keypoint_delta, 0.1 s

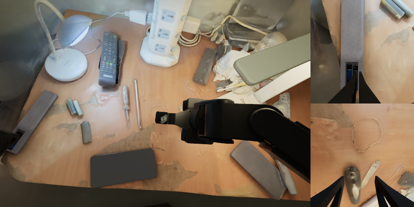R 145 420 133, -6 96 29, 3 -29 96, 51. L -291 440 78, 15 91 39, 95 -2 -33, 3. Camera 480, 12 91 39, 99 -13 0

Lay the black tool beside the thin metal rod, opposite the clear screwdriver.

R511502499510501496506498505 L507493496506497503498497507
